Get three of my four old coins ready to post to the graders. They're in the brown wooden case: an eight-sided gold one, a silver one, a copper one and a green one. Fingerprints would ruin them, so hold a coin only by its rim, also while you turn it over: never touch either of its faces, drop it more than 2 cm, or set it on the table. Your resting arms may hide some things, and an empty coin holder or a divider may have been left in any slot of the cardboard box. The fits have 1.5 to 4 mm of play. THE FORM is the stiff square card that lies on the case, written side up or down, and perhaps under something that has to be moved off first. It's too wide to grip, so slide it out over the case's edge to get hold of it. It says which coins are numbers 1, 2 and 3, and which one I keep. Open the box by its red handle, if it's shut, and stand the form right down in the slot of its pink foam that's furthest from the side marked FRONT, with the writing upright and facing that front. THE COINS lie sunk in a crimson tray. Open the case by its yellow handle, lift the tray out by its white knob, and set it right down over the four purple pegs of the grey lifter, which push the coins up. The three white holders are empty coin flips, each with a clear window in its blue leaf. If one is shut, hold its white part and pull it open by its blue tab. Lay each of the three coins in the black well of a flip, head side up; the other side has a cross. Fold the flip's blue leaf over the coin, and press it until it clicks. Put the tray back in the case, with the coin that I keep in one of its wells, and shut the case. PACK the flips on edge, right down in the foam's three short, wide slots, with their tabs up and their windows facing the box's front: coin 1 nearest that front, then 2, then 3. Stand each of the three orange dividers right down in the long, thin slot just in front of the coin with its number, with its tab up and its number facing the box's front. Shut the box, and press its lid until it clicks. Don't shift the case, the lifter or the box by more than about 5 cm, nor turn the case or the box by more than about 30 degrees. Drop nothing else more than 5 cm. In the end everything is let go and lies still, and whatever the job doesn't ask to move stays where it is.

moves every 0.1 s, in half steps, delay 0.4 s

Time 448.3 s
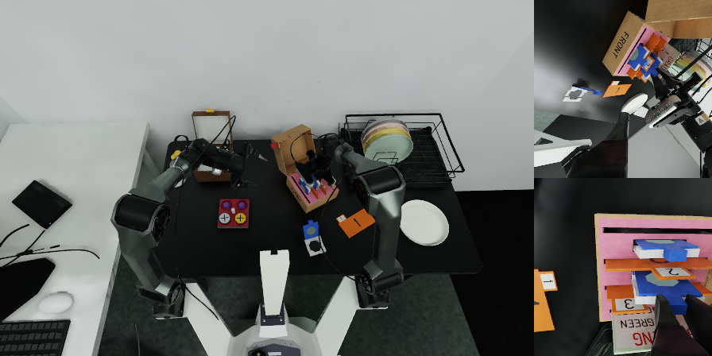C559 R543740392498600509452491587016 L494705377572568514537444574077

R498502502492500497490
R498502502494500497490
hold
hold
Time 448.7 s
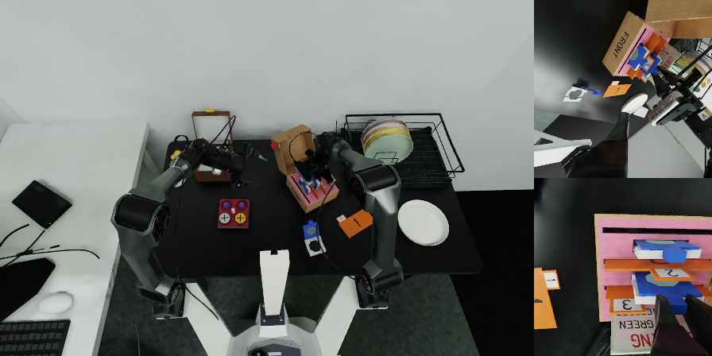C559 R542741392500600505452496587016 L494705377572568514537444574077

hold
hold
hold
hold
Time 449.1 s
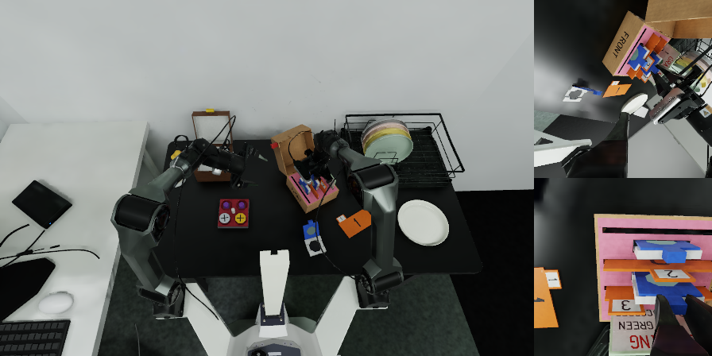C559 R542741393501600503452498587016 L494705377572568514537444574077

hold
hold
R498502500
R498506500498500498490
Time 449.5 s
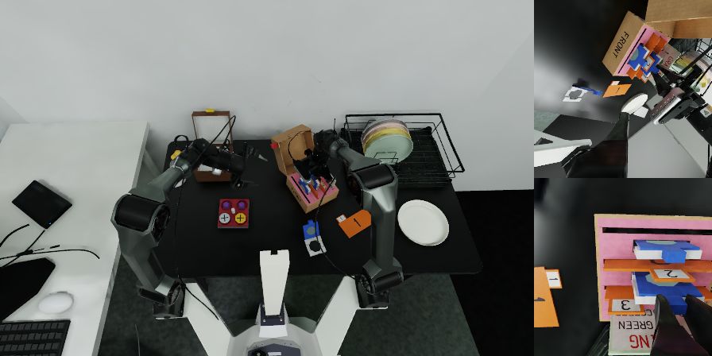C559 R542741393501600502452498588016 L494705377572568514537444574077

R498514502
R498518502
R498514502
R498514502
R498518502
